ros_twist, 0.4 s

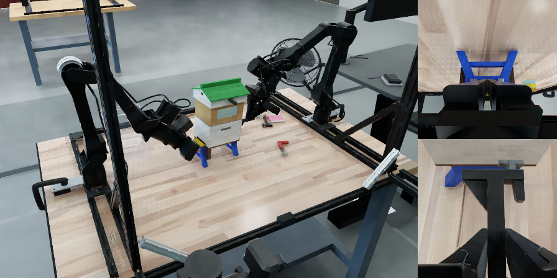R 40 -130 111, -4 58 -82, 100 9 1, 11. L 12 116 64, 8 -77 -64, 99 10 0, 0. Camera -937 524 731, 76 -38 -52, -44 -90 0

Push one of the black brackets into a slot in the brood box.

right_twist: {linear: {x: 0.000, y: 0.024, z: 0.001}, angular: {x: 0.01, y: 0.01, z: 0.03}}
right_gripper: {position: 0.000}
left_twist: {linear: {x: 0.000, y: 0.000, z: 0.000}, angular: {x: 0.00, y: 0.00, z: 0.00}}
left_gripper: {position: 0.000}
